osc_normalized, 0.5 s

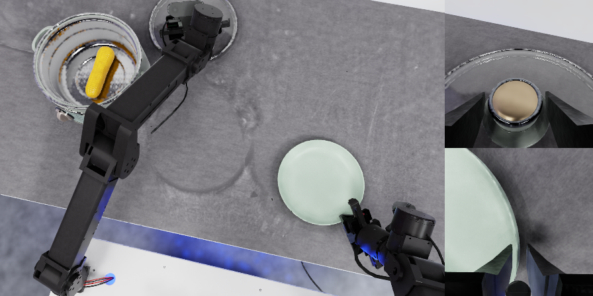R 241 -257 24, 38 32 -87, -66 -56 -50, 13. L 678 191 51, 82 32 -47, 35 -94 -1, 56. Camera 141 3 806, 26 5 -96, 20 -98 0

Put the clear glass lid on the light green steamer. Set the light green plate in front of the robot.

[0.003, 0.002, 0.021, -0.001, -0.002, 0.000, 1.00, 0.007, 0.003, 0.056, -0.007, 0.002, 0.008, 0.65]
